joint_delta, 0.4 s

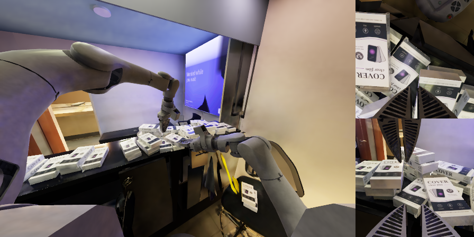R joints -75 -21 -8 -137 20 -70 25, 333 7 131, 65 66 -38, 71 -70 0, 22. L joints -36 14 125 -67 -21 7 -78, 417 133 175, 24 21 -95, -79 61 -7, 9. Base. Camera -237 24 481, 95 1 -31, 0 -100 -1

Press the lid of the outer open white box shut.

R500500500500500500500499 L500500500500500500500501 B520500491
